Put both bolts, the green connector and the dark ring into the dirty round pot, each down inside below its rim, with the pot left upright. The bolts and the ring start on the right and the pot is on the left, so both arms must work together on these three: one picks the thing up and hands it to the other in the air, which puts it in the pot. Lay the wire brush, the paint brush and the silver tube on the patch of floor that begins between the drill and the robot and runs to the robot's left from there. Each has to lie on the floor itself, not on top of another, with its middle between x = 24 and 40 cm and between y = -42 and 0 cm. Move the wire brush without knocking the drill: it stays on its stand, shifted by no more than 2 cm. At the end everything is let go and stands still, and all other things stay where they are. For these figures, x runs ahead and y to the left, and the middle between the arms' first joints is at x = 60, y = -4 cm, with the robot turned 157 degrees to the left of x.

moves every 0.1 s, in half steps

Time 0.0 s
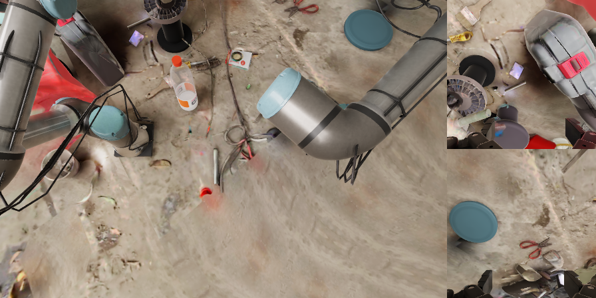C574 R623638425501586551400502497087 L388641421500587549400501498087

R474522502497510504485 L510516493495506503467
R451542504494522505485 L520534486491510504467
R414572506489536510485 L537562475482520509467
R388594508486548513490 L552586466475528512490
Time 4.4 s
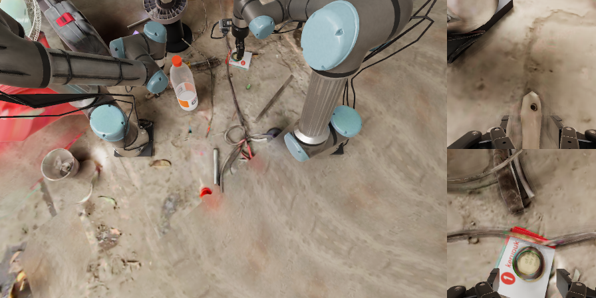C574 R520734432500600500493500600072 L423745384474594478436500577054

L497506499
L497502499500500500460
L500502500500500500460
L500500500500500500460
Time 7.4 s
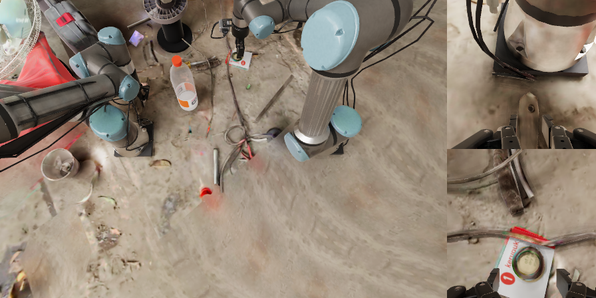C574 R520734432500600500493500600072 L410740364503594466400500491035

L488538479500464500490
L494532487500480500490
L497524495500490500490
L498514496
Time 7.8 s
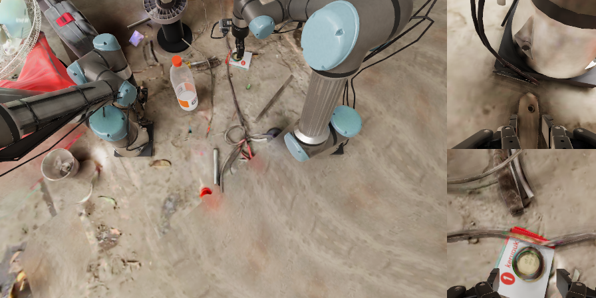C574 R520734432500600500493500600072 L409743362507594467402500479035

L499508498
hold
hold
hold
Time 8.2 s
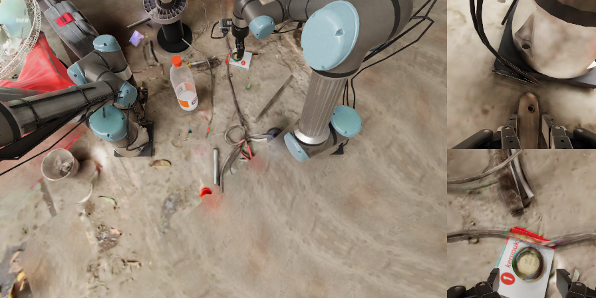C574 R520734432500600500493500600072 L409744362507594467402500478035

hold
hold
L500498500500500500519
L500498500500500500519
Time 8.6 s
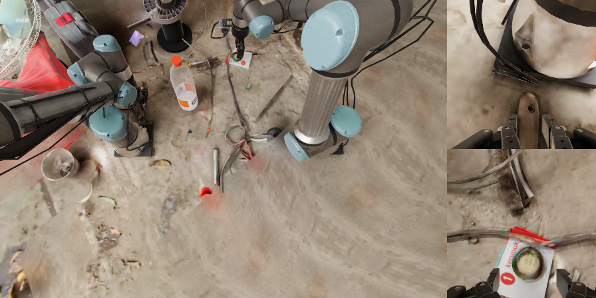C574 R520734432500600500493500600072 L409744362507594467402500478035

L500498500500500500519
L501498502500500500519
L501500502500500500513
hold
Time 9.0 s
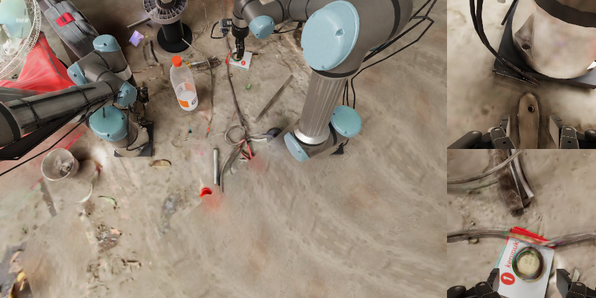C574 R520734432500600500493500600072 L409744362507594467402500478054

hold
hold
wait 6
L500466500
L500434500
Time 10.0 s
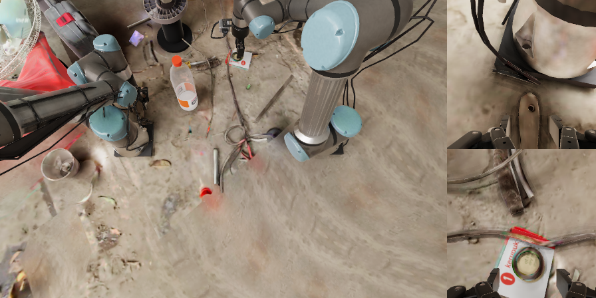C574 R520734432500600500493500600072 L409743362507594467402500478054

L502408537512500503485
L504392572523500506485
L507410624540500514485
L512434666553500518490
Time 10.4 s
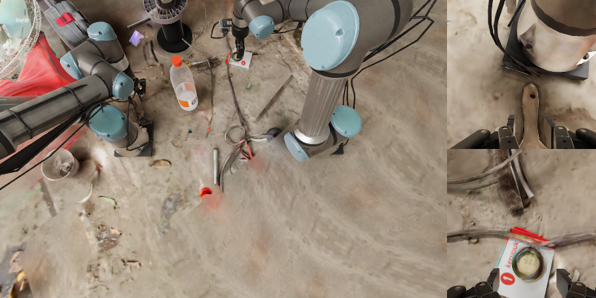C574 R520734432500600500493500600072 L410732370505597475402499478039

L512456694564502522500
L516472715570502524500
L511480724576502523500
L507486728580504523500
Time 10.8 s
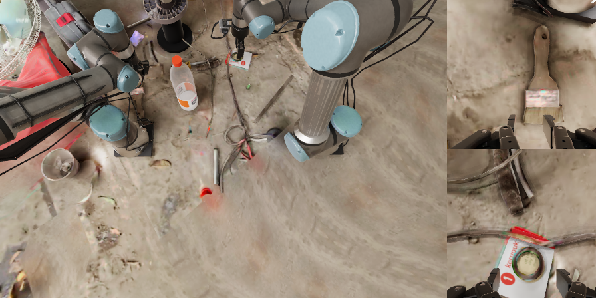C574 R520734432500600500493500600072 L411729395495600503402496478039

L499490725585504519500
L491494718587506513500
L482500696582506509500
L477504676575508503500
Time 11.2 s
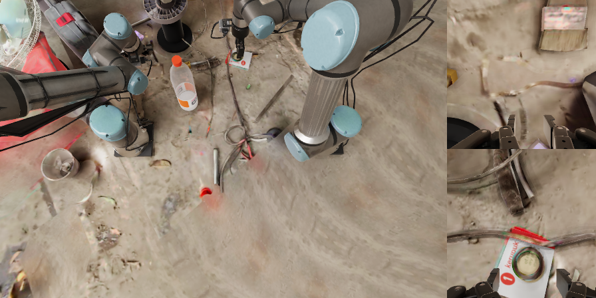C574 R520734432500600500493500600072 L411728422490592538402497480039

L469506655566508503500
L464510640561508501500
L457510635557510503500
L452510635556510506500
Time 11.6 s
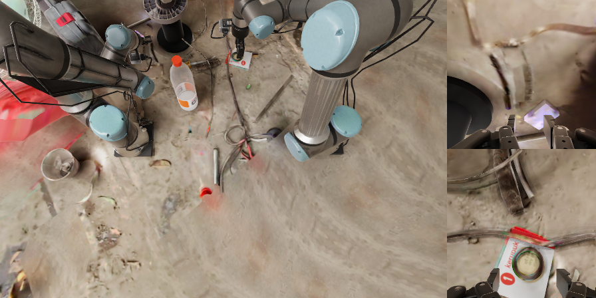C574 R520734432500600500493500600072 L407729440491579561401502483039

L450512640553510512500
L451512646553508517500
L456514646546506522500
L461516644541504525500
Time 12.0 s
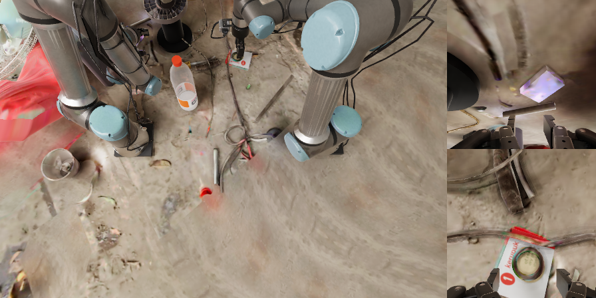C574 R520734432500600500493500600072 L402730458490563577401499487039

L467522647536502527500
L474526651532502529500
L482530658526506530500
L487532664520510532500
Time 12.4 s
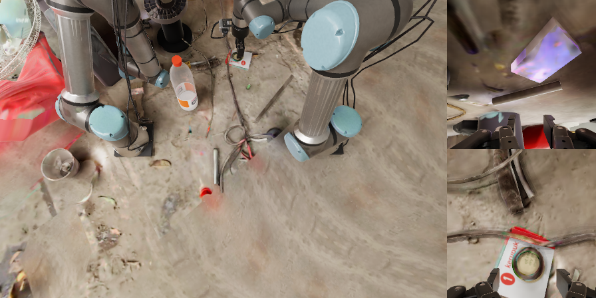C574 R520734432500600500493500600072 L399733476484551585401489488039

L499532652505520529518
L509532641493532526518
L517526603479538517518
L523522571469542510518
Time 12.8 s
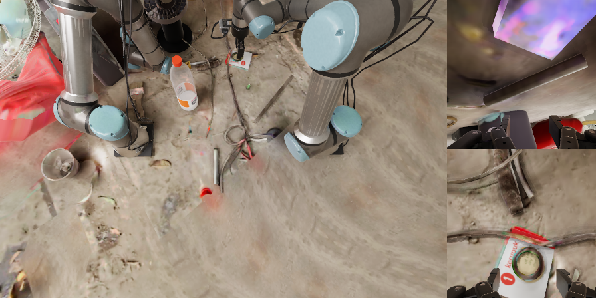C574 R520734432500600500493500600072 L400737493488550586402478499055

L524516540467538505500
L524508517465536501500
L522504500466530499500
L522502491466528499500
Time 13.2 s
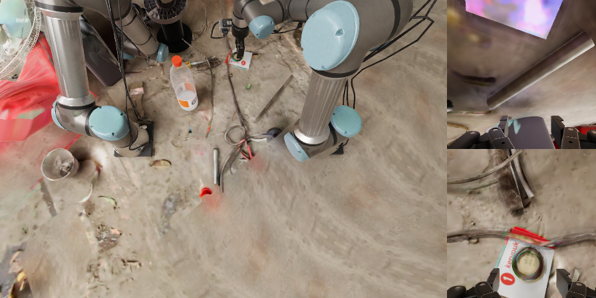C574 R520734432500600500493500600072 L403739497500562579404478517057

L522502485466526499500
L520500481466524499500
L518498478466522499500
L517498476468520498500
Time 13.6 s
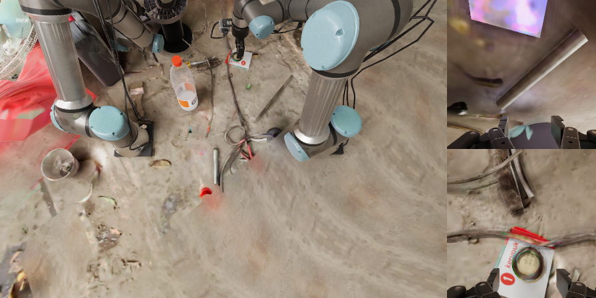C574 R520734432500600500493500600072 L405739494508572568406482530057

L516496474469520500500
L515494472469518500500
L512492474471518501500
L511492477473516500500
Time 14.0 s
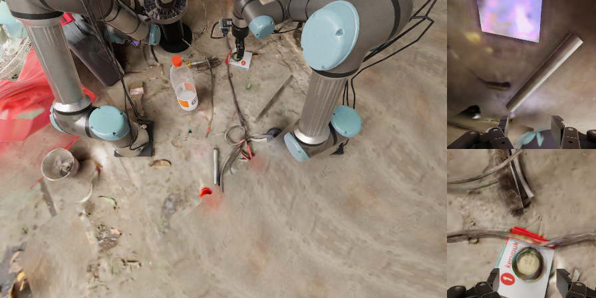C574 R520734432500600500493500600072 L407739491513581558409486539057

L507492483480510501500
L505494488487506500500
L504496494493504499500
L503496496
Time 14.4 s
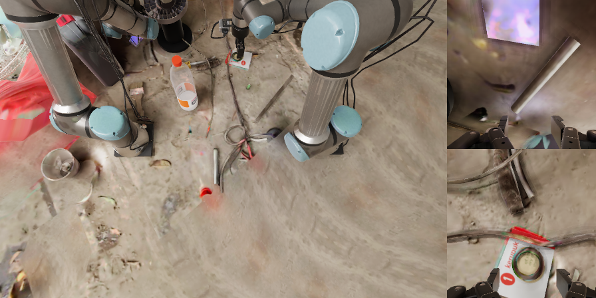C574 R520734432500600500493500600072 L407738490515584552411489543057

hold
hold
hold
hold
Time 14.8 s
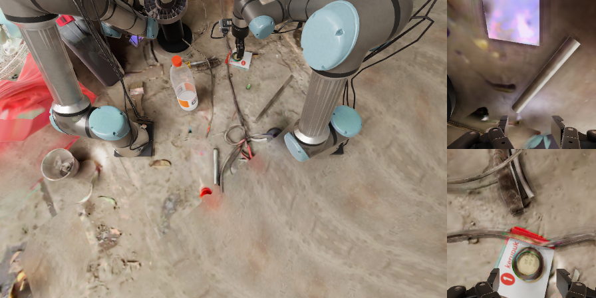C574 R520734432500600500493500600072 L408738490516585551411490544057

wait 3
L492518497498498501500
L486536494495498503500
L486546494
L488554493
L491542495
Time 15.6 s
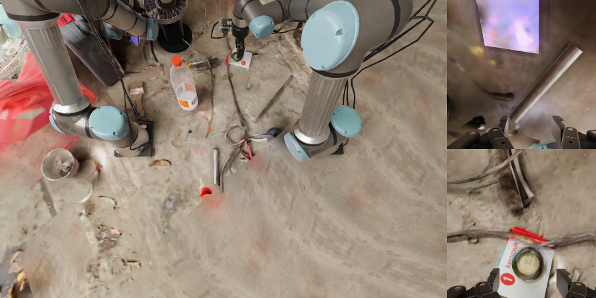C574 R520734432500600500493500600072 L406742489515585550411490544057

L494530496
L496520497
L498512496
L499508498500500500460
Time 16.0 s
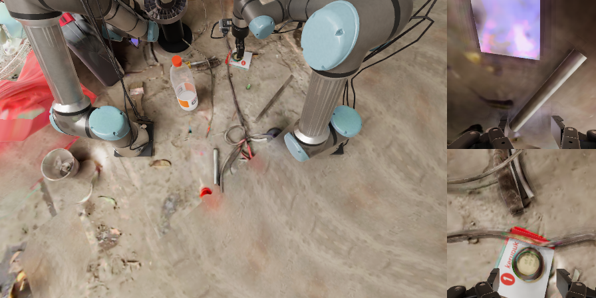C574 R520734432500600500493500600072 L406745489514586550411490543057

L499506498500500500460
L499502498500500500460
hold
L500500500500500500460
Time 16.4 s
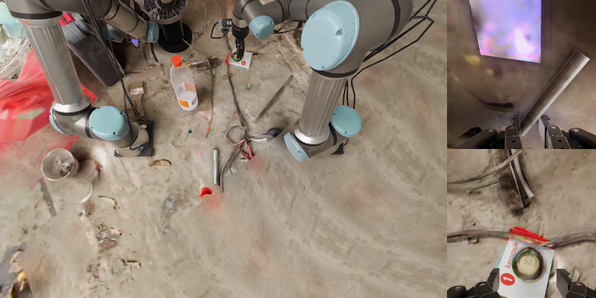C574 R520734432500600500493500600072 L406745489514586550411490543022

L500498500500500500472
L500498500500500500482
L500498500500500500483
L500498500500500500485
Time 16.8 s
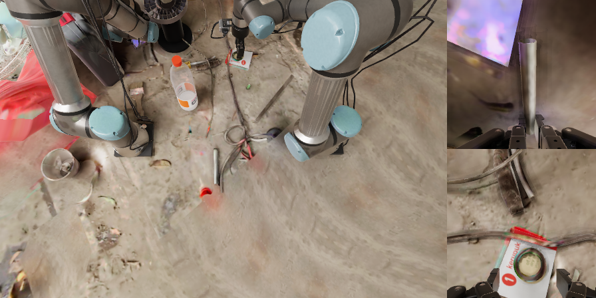C574 R520734432500600500493500600072 L406745489514586550411490543015

L500498500500500500485
L500498500500500500485
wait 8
L499482507505498502490
L497462512508496503490
L488450521521490507490
L479446526532486511490
L472446529542480513490
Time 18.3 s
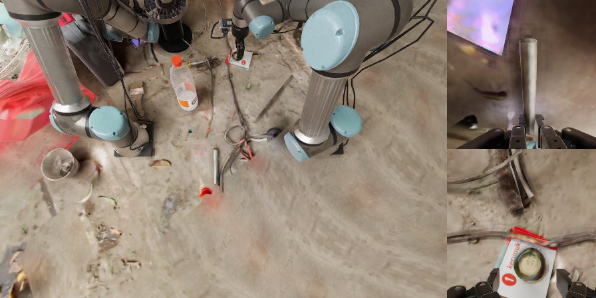C574 R520734432500600500493500600072 L404740491510582556409484539015

L466450530547478515490
L463452529550476516490
L462456527552476515490
L456452524554470516490
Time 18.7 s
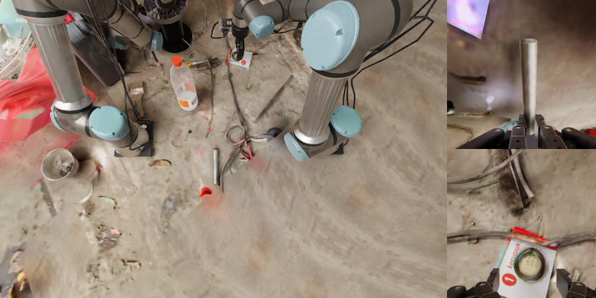C574 R520734432500600500493500600072 L400734495499569573408471526015

L452448519559466516490
L450442489561456510490
L449440458563448505490
L470448412546454489490
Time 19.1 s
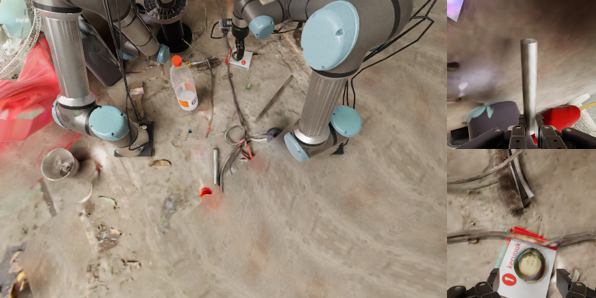C574 R520734432500600500493500600072 L394727495482548586407463502015

L493456376529464473490
L518468355508480463490
L536478346495494458490
L551488344481506460490
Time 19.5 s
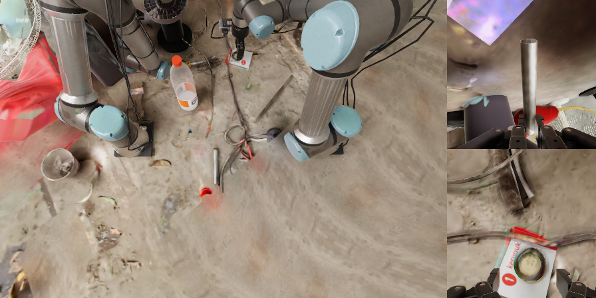C574 R520734432500600500493500600072 L394723479479545587404476489015

L561498341471512463490
L573510331457522472490
L584520321447530479490
L593520312437544495490
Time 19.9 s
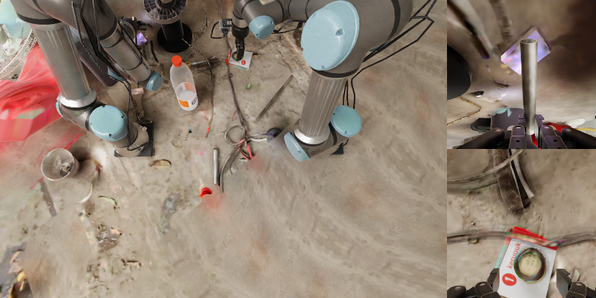C574 R520734432500600500493500600072 L403723459492560580401488500015

L599520307431556509490
L594510309434570524490
L587502313437582535490
L575498321443592539490
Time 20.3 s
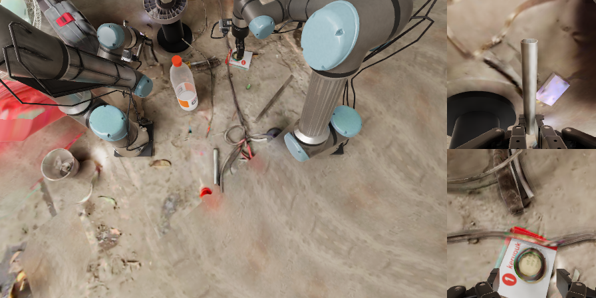C574 R520734432500600500493500600072 L415724437506579560406484530015

L564496326450600538490
L555498335457608534490
L551500344463612529490
L545504351468616522490
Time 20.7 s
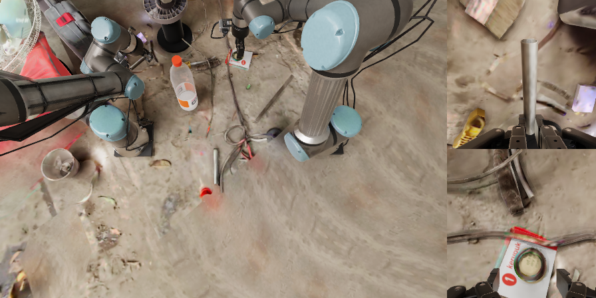C574 R520734432500600500493500600072 L422724417515591539431481570015

L542508357472618516490
L536512364474618510490
L532514369478620506490
L524514372480620501490
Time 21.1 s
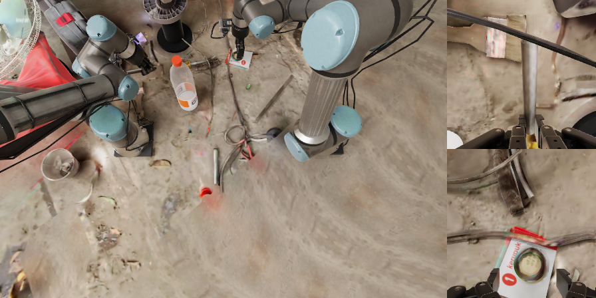C574 R520734432500600500493500600072 L427725401524595519474488596015

L519516375483620497490
L514516378483620493490
L510518379484620490490
L506520381485620487490
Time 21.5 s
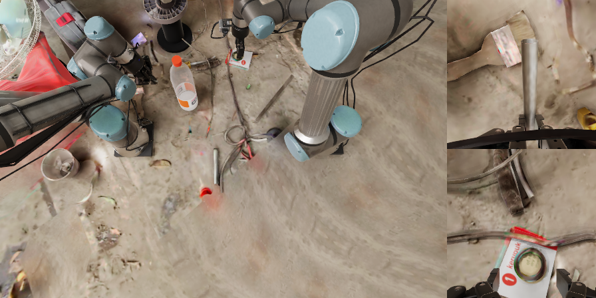C574 R520734432500600500493500600072 L428727386529596498524495597015

L506522384486620485490
L505522386486620480490
L506524388485620478490
L506526390482620477490
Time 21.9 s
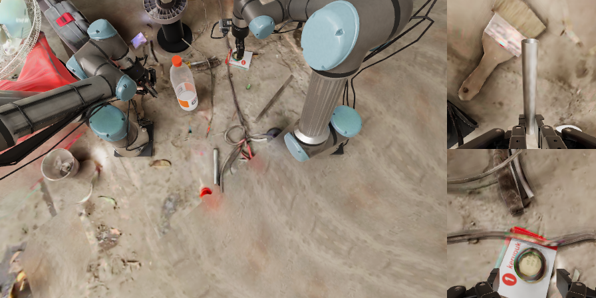C574 R520734432500600500493500600072 L429730372530593477568497573015

L507528392482618477490
L508526398483612479490
L507524405483606479490
L507542423488584484490
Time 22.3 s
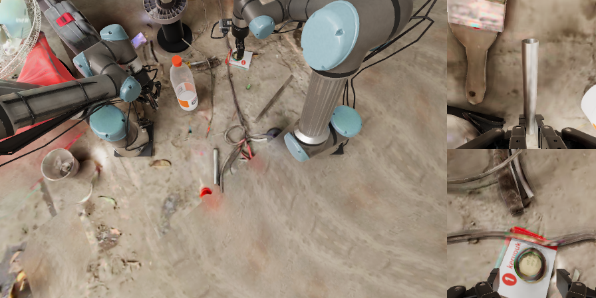C574 R520734432500600500493500600072 L430733360522588458594493534015

L504560440489566487490
L503568461494542492490
L502570477496526495490
L500554487497514499490
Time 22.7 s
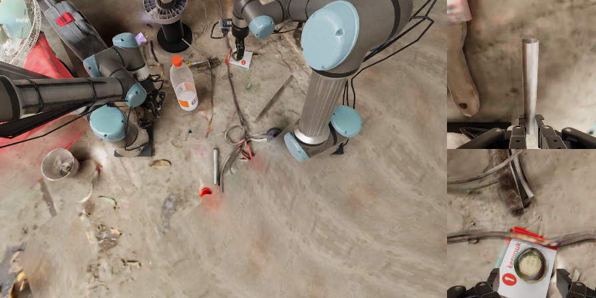C574 R520734432500600500493500600072 L431741355516586451598490514015

L499536494499506498490
L500520496
L499510498
L499504498
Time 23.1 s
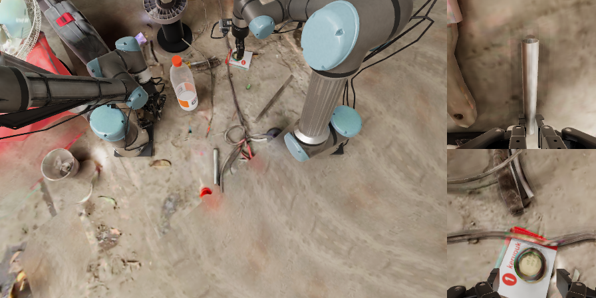C574 R520734432500600500493500600072 L431744354515586451599489512015

hold
hold
hold
hold
R498528505 L500500500498500501520
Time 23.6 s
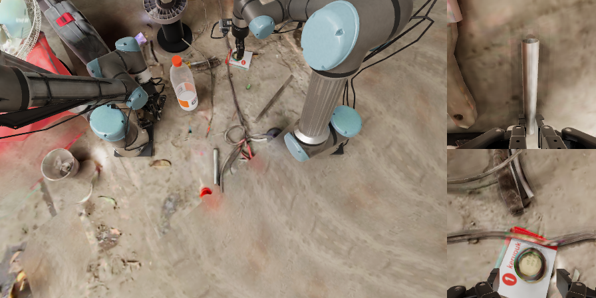C574 R520734432500600500493500600072 L430744354516586451599489512015

R495558512 L500500500500500500520
R496572511 L500500500500500500520
R497578508 L501500502500500500520
R500560504 L499468512500500500511
